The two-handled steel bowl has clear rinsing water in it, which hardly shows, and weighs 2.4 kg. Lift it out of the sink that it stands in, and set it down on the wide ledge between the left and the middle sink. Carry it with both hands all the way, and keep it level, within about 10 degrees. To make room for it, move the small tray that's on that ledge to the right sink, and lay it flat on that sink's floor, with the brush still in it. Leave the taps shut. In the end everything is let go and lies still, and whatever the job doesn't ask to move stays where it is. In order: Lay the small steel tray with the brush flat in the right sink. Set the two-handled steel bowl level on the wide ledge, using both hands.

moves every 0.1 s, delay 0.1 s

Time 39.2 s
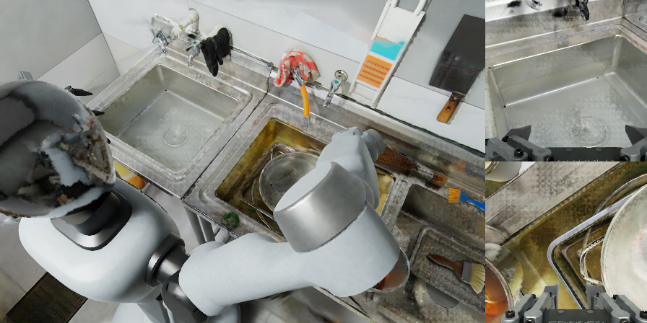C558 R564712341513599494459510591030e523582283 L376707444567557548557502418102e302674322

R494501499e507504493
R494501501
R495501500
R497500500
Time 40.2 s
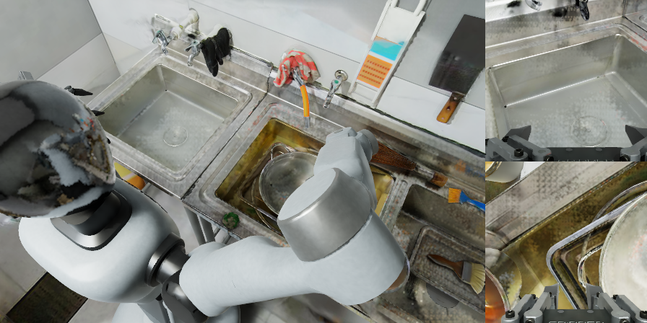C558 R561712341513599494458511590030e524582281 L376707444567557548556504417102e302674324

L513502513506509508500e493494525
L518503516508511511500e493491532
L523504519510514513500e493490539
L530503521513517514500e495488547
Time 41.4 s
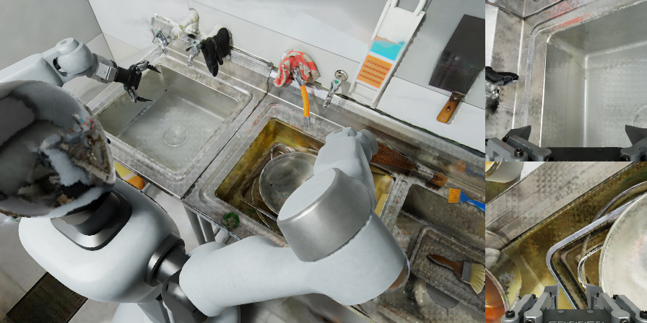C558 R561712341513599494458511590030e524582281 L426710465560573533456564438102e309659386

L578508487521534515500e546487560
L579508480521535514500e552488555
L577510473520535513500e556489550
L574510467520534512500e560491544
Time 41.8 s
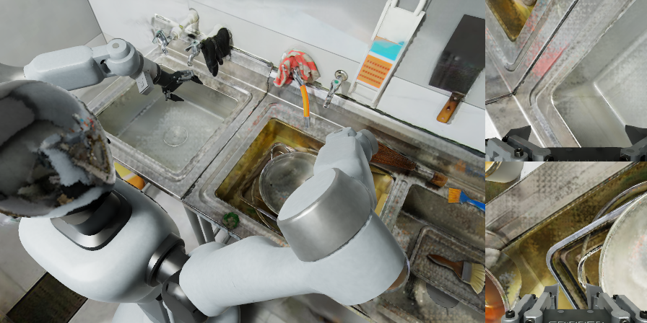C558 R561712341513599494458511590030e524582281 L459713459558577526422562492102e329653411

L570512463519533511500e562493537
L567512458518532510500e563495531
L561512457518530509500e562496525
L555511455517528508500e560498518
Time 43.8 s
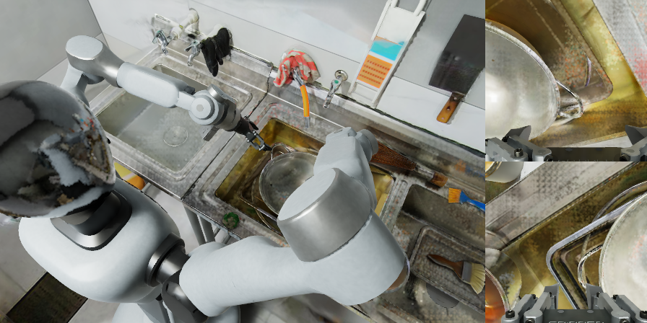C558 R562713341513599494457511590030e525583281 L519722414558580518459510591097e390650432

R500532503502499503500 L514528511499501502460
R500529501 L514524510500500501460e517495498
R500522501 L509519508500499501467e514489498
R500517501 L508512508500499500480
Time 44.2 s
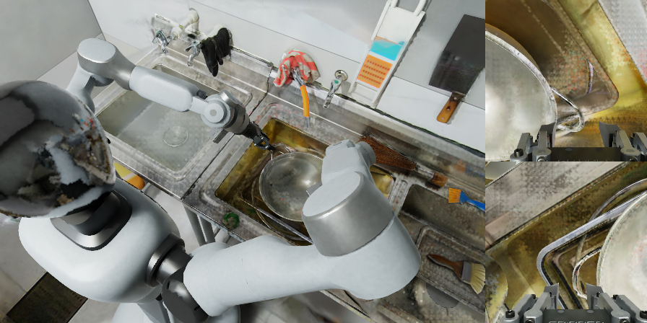C558 R562723342511599497456508589030e531588283 L524732417556581516461510591042e396651431

R501515501e511510502 L508512506500499500492
R501513500e511509501 L507511504
R501511500 L506509503e509493498
R501507501 L504505503e507489498
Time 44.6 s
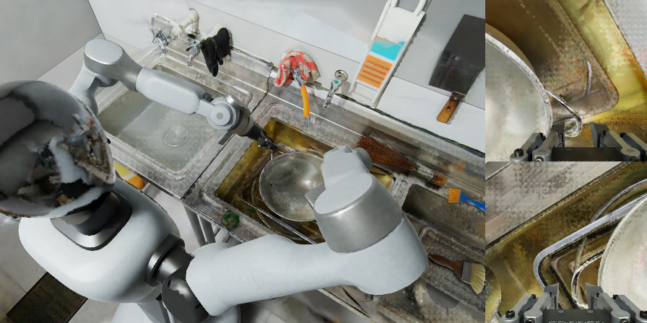C558 R562729342511599496456508589030e535591285 L527737419556581516460510591028e400651431

R501506501 L503503503
R502506501 L503504502
R502506501 L503504502
R502506501 L503505501e505493498
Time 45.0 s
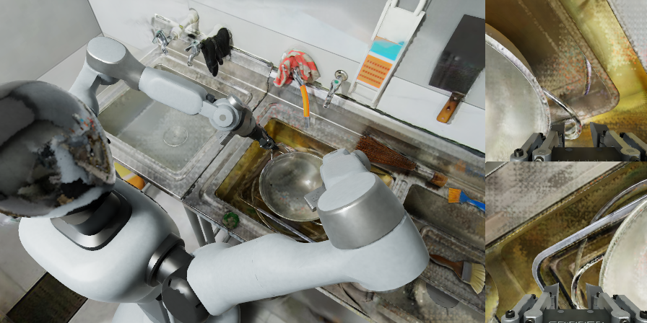C558 R562731342510599496456508589030e536592286 L529738420556581516460509591028e402649430

R501504502 L502504501e505491498
R501504501 L502502502
R502505501 L503502502
R502504501501500500470 L502501501500500499472
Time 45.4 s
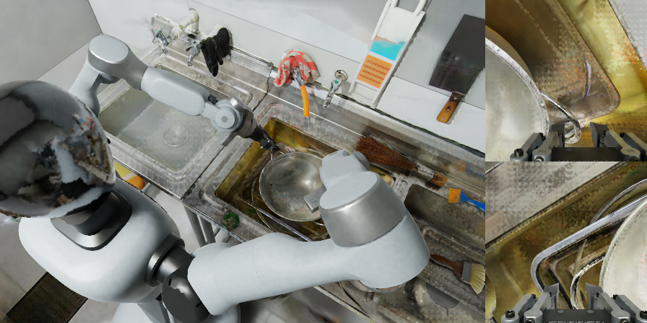C558 R562733342510599496455508589030e537593287 L530740420556581516460509591028e404647429

R501501501501500500470 L500501500500500500472
R501500500500500500481 L499501500499500500483
R502500499499500499491 L499501501500500500492
R502500499499500499491 L499501501500500500492
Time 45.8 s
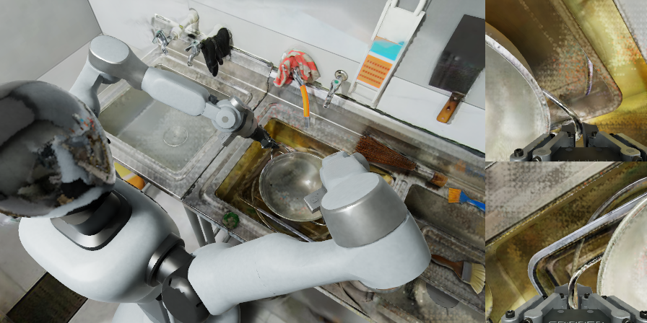C558 R562734343510599497455507589010e538593286 L530740420557581516460510591009e404647429

R502500498500500500491 L499501501500500500492
R502500499
hold
hold
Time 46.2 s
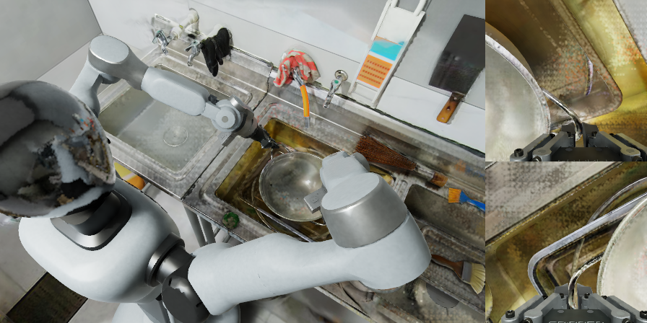C558 R562734343510599497455507589010e538593286 L530740420557581516460510591009e404647429

R502500499
R502500499
R501500499
R502500499
R502500499
R502497499 L499497500
R502493499 L499494500
R502485499 L500485501
R503478500 L502476502
R505475501 L506467505
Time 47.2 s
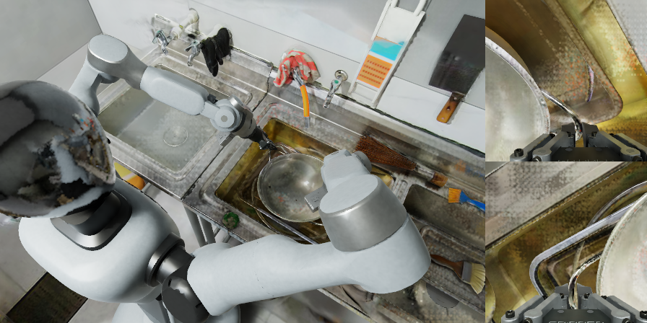C558 R561731342508600497455507589009e536592285 L528740418555583514461510591009e403646429

R506474503 L508462507502499497492
R506479502 L508468506502499497492
R506485501 L508474506502499497492
R506491501 L507481505
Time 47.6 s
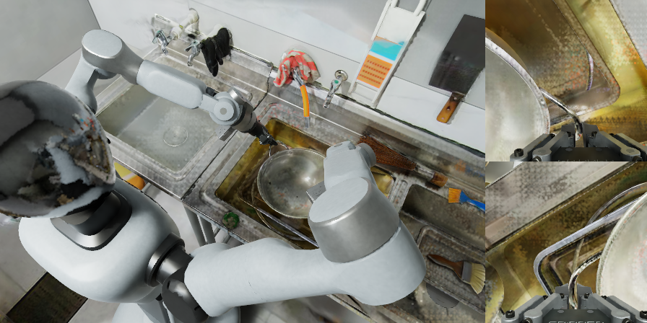C558 R561723342509600497455507589009e533589282 L528732419554583515461510591009e402643429

R505495501 L507484506501499497492
R505496501 L507486506501499497492
R505496501 L507486506501499497492
R505496501 L507486506
R505496501 L507486506
R505496501 L507486506
R505496501 L507486506
R504493503 L508476509502499496492
R503489506500500497491 L508465512502499496492
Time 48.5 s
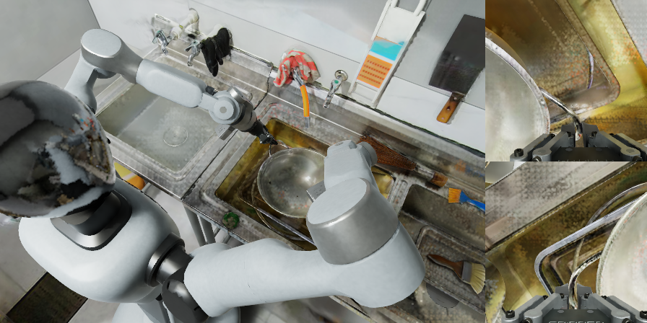C558 R561722342509600497455506589009e531588281 L528731419554583515461510591009e401642429

R496480513500499497491 L499452519502498495492
R487472519 L490447523502498494493
R478468524501497498492 L479448527502497495493
R476468524500496498492 L473452526502496496493
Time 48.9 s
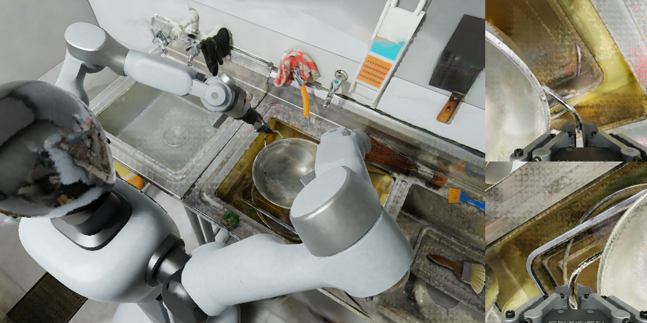C558 R556715348510599497455507589009e527584283 L522720424556582515460510591008e392637429

R476476523500496498492e488492504 L473461523502496496493
R480482521500496498492e495497504 L476468521502496496493
R482486519500496499492 L479472519502496497493e471485494
R482489520500496499492 L478475520502495497493e472486493
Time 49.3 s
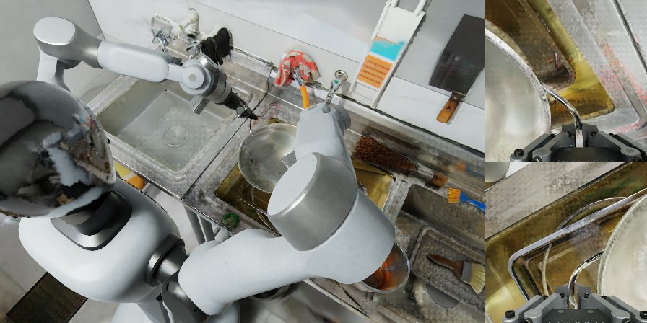C558 R546706356511599498451507587009e521581286 L509711431555581518456511589008e377634429

R481491521500496499492 L477477522503495497493
R480493521500497499492 L476480521502496497493
R479493521500497499492e501501511 L476481521502496497493
R479494522501497499492e504503510 L476481523503496496493
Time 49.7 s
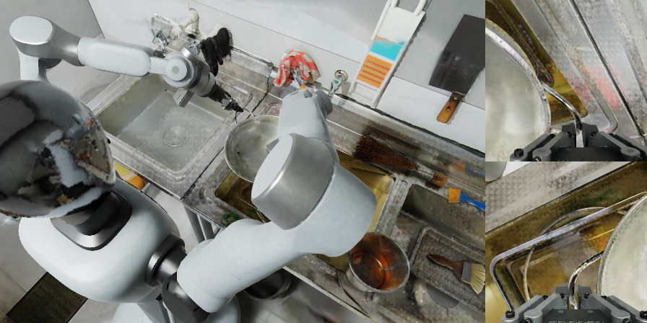C558 R537704364511599498447508584009e518579292 L496708437554582520451511587008e365632426

R479495522501497499492 L476481523503497497493e470495489
R478495522500497499492 L475482523502497497493e471494487
R477494522500497499492e501503515 L475482523503496497493
R478494522e506505513 L476483523503496497493
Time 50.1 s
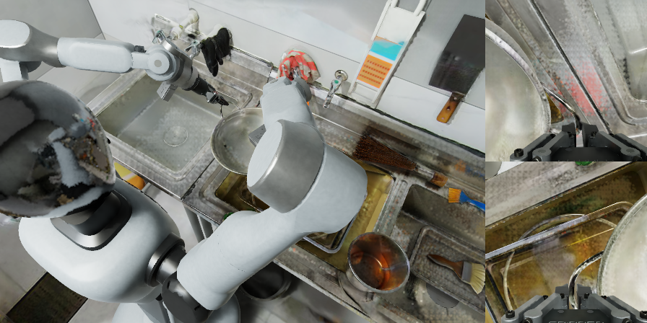C558 R527703372511599498444508582009e517580298 L483707443554581522448511585008e352632422

R476497522501497500492 L476484524503497497493
R475498523501497499492 L475486525503497497493
R476498522 L476486524503497497493e475500485
R480504519500498500492e509510518 L480492522502497497493e480499487
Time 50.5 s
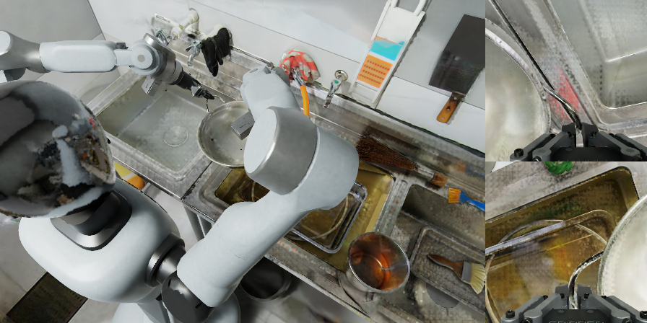C558 R516702380512599499441508580009e517581305 L471707450553581524446511583008e341636417

R484508516e517514516 L485496519503498497493
R486509512501499500492 L489498516503498498493
R489506510 L492497515502498498493
R492503509e511510508 L495494514502498497493
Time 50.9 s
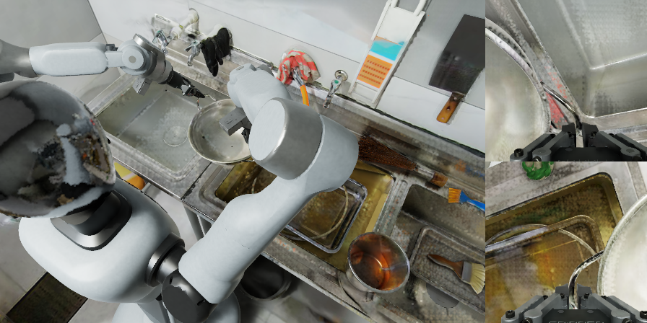C558 R510706385512599499440508580009e520585312 L463710455552581525444510582008e334637414

R495504507e518513506 L498495512502498497493e497494496
R497504505501499501492 L502494511503499497493e500490497
R498504503 L503492510503499498493
R498502504 L504491510503499498493
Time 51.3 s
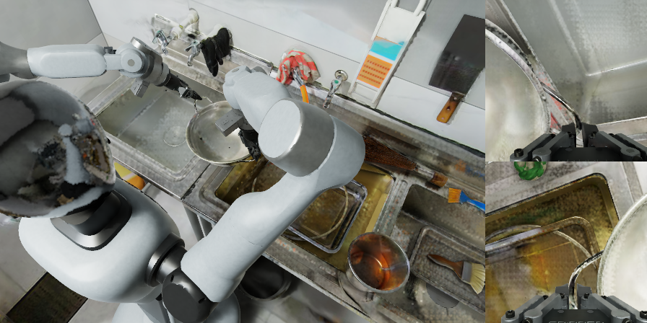C558 R508709387512599499439508579009e523588315 L460714456552582525443511582008e333637412

R498502503e512510503 L504490511503499497493
R498502503e515512503 L504491511503499497493
R497502502 L504491510503499497493e501491498
R498502502 L504491510503499497493e502488498
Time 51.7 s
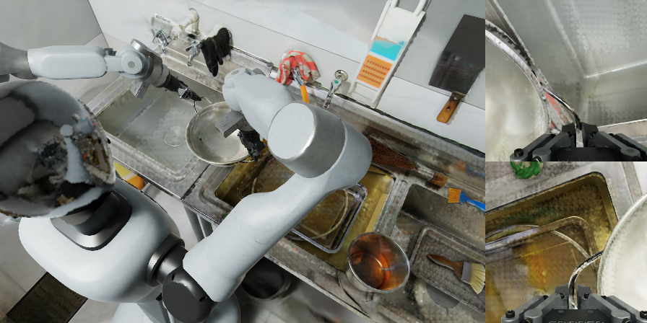C558 R508710388512599499439508579009e527591316 L460716456552581525443511582008e333637412

R498501502 L504491509503499498493
R498500502e507506502 L504491508503499498493
R498500502e507506501 L503491508502499498493
R498500501 L503491507
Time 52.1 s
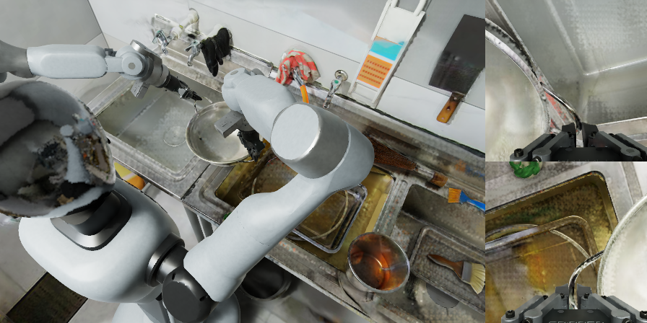C558 R508711388513599499439508579009e528592316 L460715457553581526444511582008e333634412

R498500501 L503491507
R498500501 L503491507
L503491507
L503492507
L503492505
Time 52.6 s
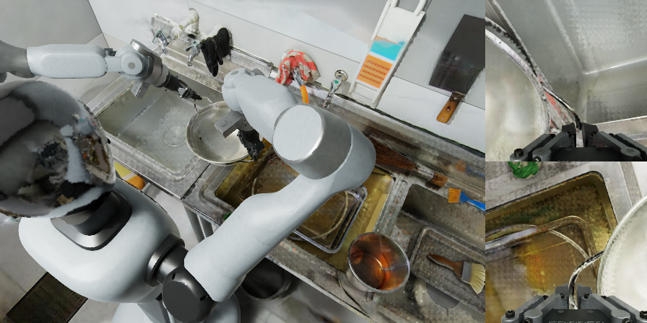C558 R507711388512599500439508579009e529593316 L460715457553580526443511582008e333634412

L503493504
L503493504
L502494504
L502495503
L502495503
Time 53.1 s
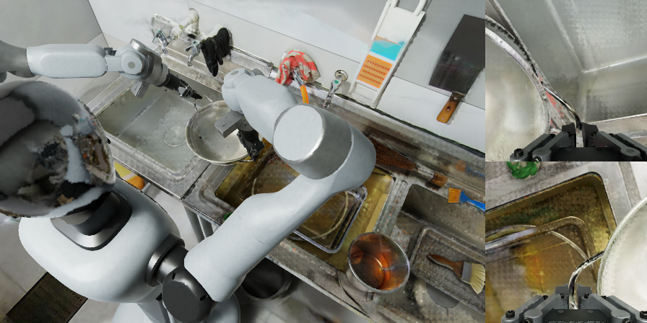C558 R507711388512599500439507579009e529593316 L460715458553580527443511582008e333634412

L502495503
R501501500 L502498503
R501504500 L502500502
R501505500 L502502502
R501506499 L501504501
R501507499e509510504 L500507500e504491500
R500500500 L500500500
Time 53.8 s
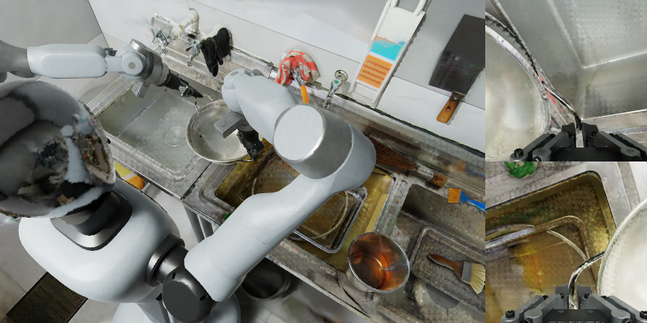C558 R507711389512599501439507579009e529593317 L461714459555579528443510581009e333634412

R500500500500500500491 L500500500500500500492
hold
L500502500
L500502499
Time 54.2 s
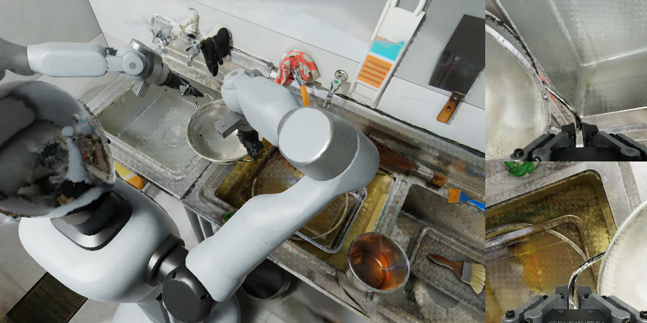C558 R507712389512599501439507579009e531595317 L462714459555579528443510581009e334632412

L500502499
R501503500 L500507499
R501505500 L500511499
R501505499500500500522 L498510498499500501523
R501505499500500500522 L497509496499500501523
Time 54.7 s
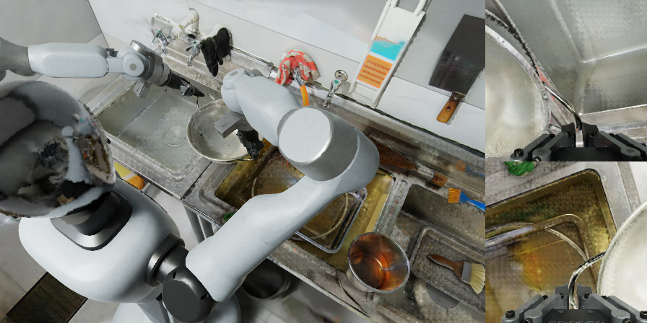C558 R507711390512599502439506579011e531595317 L462714461556577530443510581010e335632412

R501504497499500500517 L497510494498501502518
R501503499499501500505 L497512489497502502505
R501502499 L497511489497502502500
R500502500 L497512489497501502500
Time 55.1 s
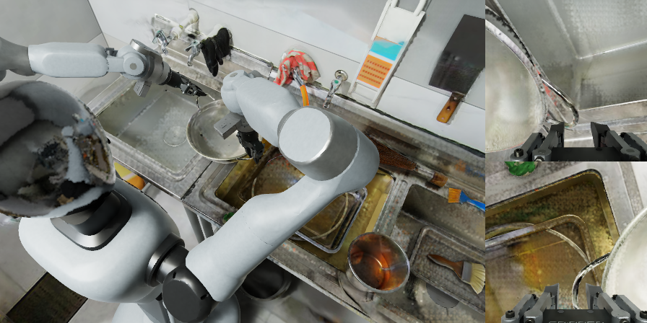C558 R507712389512599501439507579029e531595317 L462714462556577531442510581030e334632412

L498510492
R499489500 L492496491
R498476499 L486483488
R497460501501499500521e497489483 L482470486500500500521
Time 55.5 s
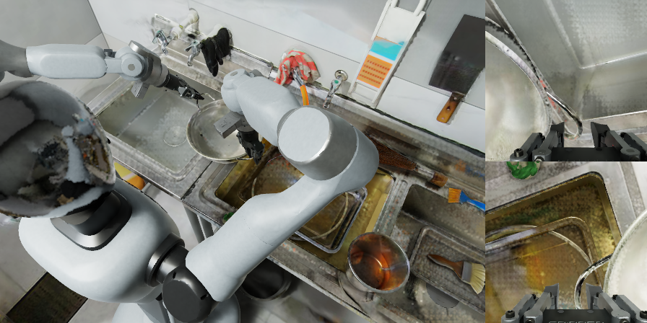C558 R507710388512599499439508579029e531594316 L459714459555579529442510581030e332633410

R496452502502499500521 L478465483500501500521e472508477
R495452503502500500534 L479463484501501499535e474511477
R496454502501500500524 L479466484500500499525
R498473503501500500515e487487490 L489482489500500500515
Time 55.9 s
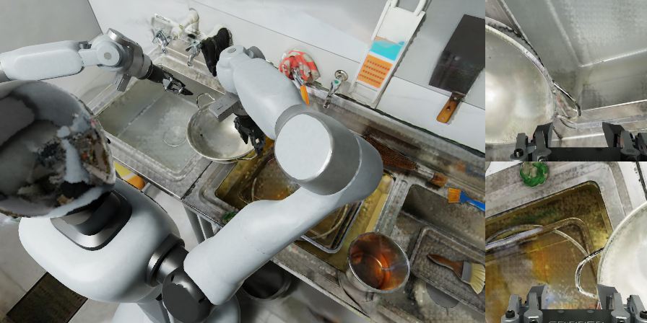C558 R505693387512599499439508579061e528590310 L450700453555579529443511581061e322637402

R499490504e490491495 L498494497
L500502498
hold
hold
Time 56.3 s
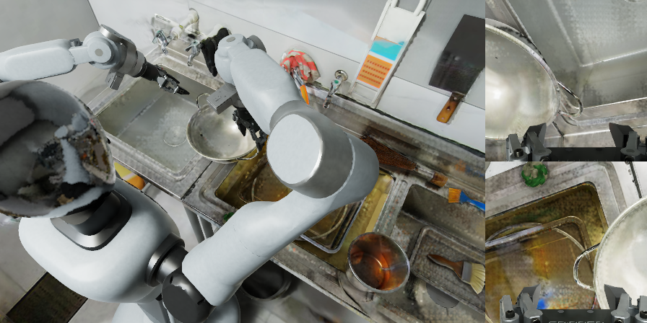C558 R505688388512599500439507579070e526587308 L449697451555578529443510581071e320637400

hold
hold
hold
hold
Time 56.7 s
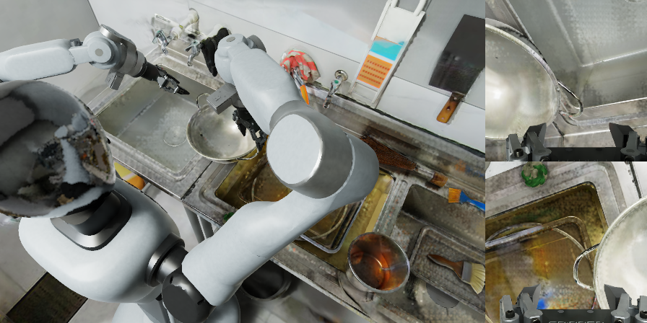C558 R505688388512599500439507579070e526587308 L449697451555578529443510581071e320637400

hold
hold
hold
hold
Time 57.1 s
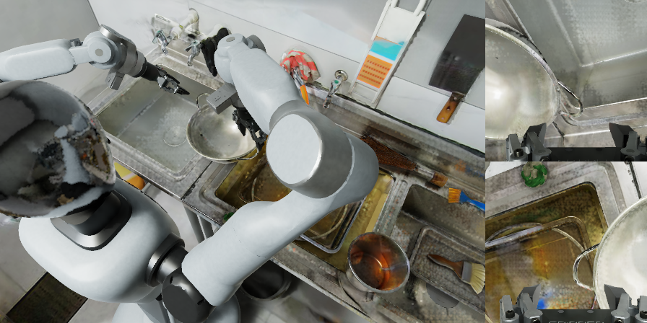C558 R505688388512599500439507579070e526587308 L449697451555578529443510581071e320637400

hold
hold
hold
hold
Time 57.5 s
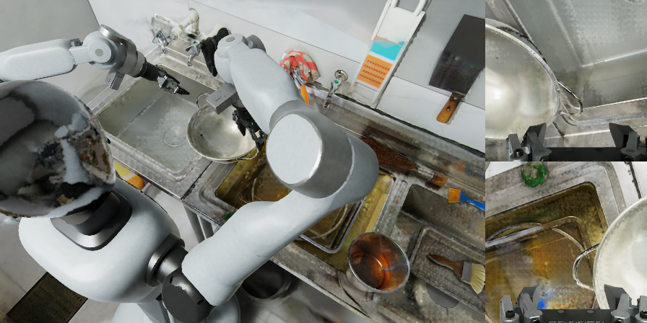C558 R505688388512599500439507579070e526587308 L449697451555578529443510581071e320637400

done
